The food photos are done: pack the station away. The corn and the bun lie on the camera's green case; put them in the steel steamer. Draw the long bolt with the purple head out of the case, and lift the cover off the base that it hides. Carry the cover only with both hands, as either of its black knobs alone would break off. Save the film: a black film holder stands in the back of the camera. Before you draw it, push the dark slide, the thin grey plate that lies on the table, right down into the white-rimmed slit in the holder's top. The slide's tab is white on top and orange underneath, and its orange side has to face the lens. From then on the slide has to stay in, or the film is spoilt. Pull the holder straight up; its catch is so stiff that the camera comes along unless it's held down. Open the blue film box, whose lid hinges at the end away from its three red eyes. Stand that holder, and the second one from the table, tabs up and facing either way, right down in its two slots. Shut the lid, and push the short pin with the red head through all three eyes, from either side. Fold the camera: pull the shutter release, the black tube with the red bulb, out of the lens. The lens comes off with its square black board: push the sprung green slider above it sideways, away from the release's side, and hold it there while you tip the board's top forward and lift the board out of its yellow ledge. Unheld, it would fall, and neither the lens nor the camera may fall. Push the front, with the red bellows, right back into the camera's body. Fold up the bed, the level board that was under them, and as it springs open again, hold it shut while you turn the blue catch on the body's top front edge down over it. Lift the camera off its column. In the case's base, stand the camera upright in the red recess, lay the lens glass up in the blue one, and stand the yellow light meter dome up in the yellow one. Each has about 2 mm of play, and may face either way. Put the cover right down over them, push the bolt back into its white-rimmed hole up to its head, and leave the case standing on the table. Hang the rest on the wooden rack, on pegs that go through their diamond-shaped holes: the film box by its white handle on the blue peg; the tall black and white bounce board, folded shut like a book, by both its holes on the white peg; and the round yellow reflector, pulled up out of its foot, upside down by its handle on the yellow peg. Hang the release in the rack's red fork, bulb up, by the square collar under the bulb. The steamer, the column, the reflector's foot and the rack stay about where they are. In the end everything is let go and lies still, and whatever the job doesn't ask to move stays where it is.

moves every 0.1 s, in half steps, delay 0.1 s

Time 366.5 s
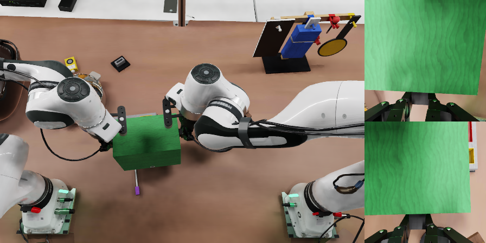C565 R503717334486599496488502599026e612605285 L436716326499600502514502401025e322617307

R564490436504498506490 L564488428e562462490
R566488434504498508490 L566488426e568460486
R562488440504498508490 L564488430
R566484438504498508490 L566488428
R568482436502498508490 L570488426
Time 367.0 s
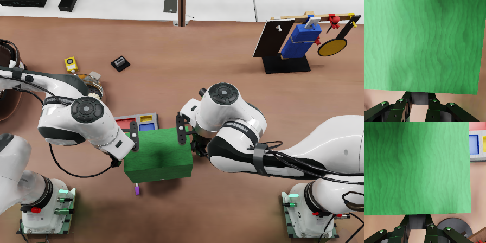C565 R513718321486599497488501599026e619605267 L446717313500600502513502401025e332611308

R564482440502498508490 L566488428
R566480436500498508490 L566488426
R566480434500498508490e598532415 L568488422
R562480438500496510490e598532425 L564488426494500500490
R560492436500498510490 L562504426494500500490
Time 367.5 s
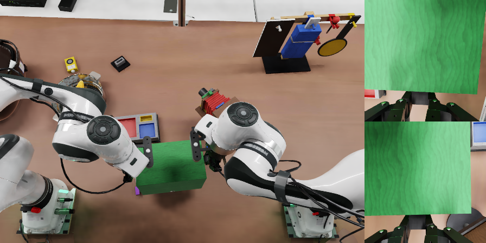C565 R525719309487599498488500599026e629608253 L457717301500600503513503401025e345606307

R560506434498498510490 L562518426494502500490
R549508447498498510490 L550520439494502500490
R533522463498500510490 L535536457494502500490
R517532480498500510490 L519542473494502502490
R506538488496500510490 L505548482492502502490
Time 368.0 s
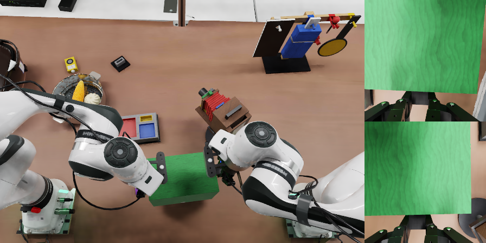C565 R534724299487599499487499599026e640612245 L467722291501600504514504401025e358603302

R498524492496500510490 L498534486492502502490
R492522494494500510490 L492532486490502502490
R486520494494498512490 L488528486490502502490
R484520494494498512490 L486528486488502502490
R484520494492498510490 L486526486488502502490
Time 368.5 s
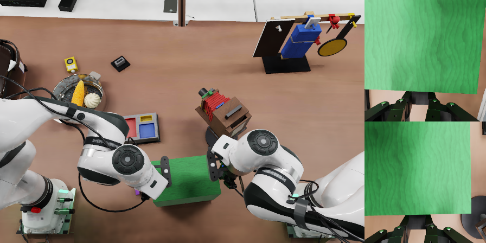C565 R536730299487599501487497599026e639612245 L469729291501600505513505401025e365602300

R484514494492498510490 L486524486488502500490
R484514494492500510490 L486522486488502500490
R484512494494500510490 L486520488488502500490
R484514494494500510490 L486520488488504502490
R486510494494500510490 L486516488488504502490
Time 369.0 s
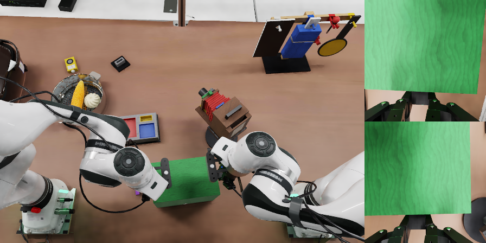C565 R536734299487599501487498599026e637610248 L469733291501600505514505401025e368602299

R488506494494500510490 L488512490490504500490
R490506494494500508490 L490508490490504500490
R492506494494500508490 L492506488490504500490
R492506494494498508490 L492506488490504500490
R492506494494498508490 L492506488490504500490
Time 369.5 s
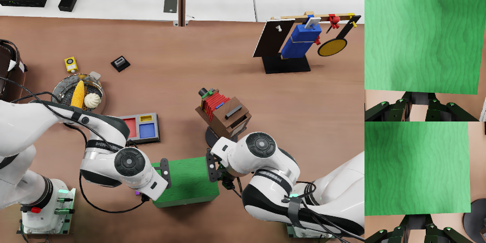C565 R535734299486599501487497599026e637610248 L468734291500600504514504401025e368602298

R492506492492498508490 L492506488490504500490
R494504492494500506490 L494504490492504498490
R494504492494500504490e498498504 L494504492496504498490
R494502492494500504490 L494504494
R494502492494500504490 L494504494
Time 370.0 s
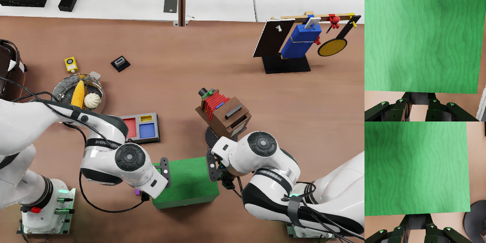C565 R535735299484599500487498599026e636610248 L468734290500600501514501401025e368602299

R494502492496500504490 L494504494
R494502492 L494504494
R494502492 L494504494
R494502492 L496502496500502500490
R494502492 L498498500500500500490
R494502492
R494502492
R494502492 L498500500502500500531
R494502492 L498500500502500500531
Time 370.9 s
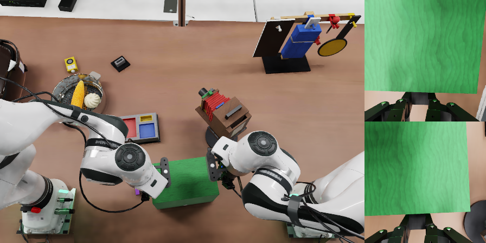C565 R535735299484599500487498599026e636610248 L468734290500600501514501401025e368602299

R494502492 L498498500502500500531
R496502494 L498498500502498500521
R496502494 L500496504502498500509
R496502494 L500496506
R496502494 L500496506
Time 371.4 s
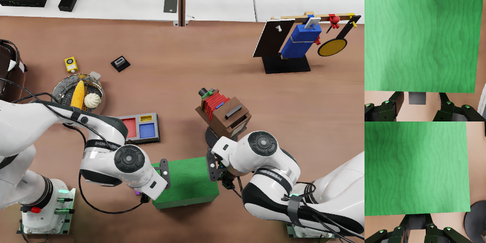C565 R535735299484599500487498599026e636610248 L468734289500600501513501401056e368602298

R496502494 L500496506
R496502494 L500496504
R496502494
R496502494
R496502494
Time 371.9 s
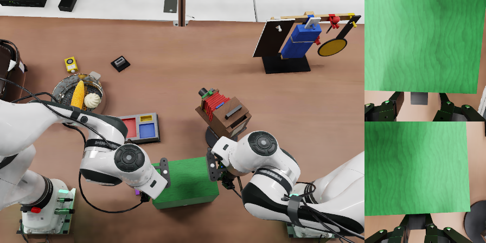C565 R535735299484599500487498599026e636610248 L468734290500600501514501401056e368602298

R498502496498500500490
R502500500500500498490
L500468502
L500440502
R502500500500500498531 L500412502
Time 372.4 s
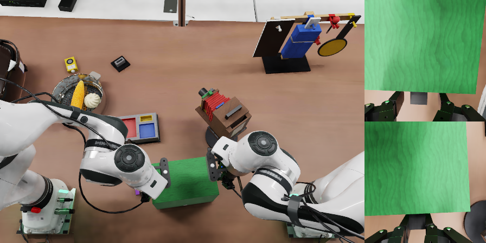C565 R535735299484599500487498599026e636610248 L468733289500600501515501401056e367602299

R502500500500500498531 L498396504
R502500500500500498531 L507404530498504498500
R502498500500500500522 L516420556498506496500
R500496502500500500509e500506486 L516448560498508498500
R502478502e515514474 L522474575498512498500
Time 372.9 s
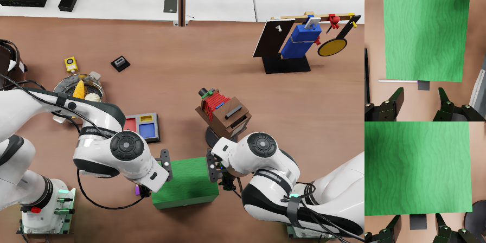C565 R535735299485599500487498599057e636610247 L470717292501600499516499401056e360602301

R506460500 L526492583498514498500
R504438500 L533500591496516498500
R502440500 L528504573498514498500
R502434502 L536506573498514498500
R506432502 L544510575496516496500e552494485
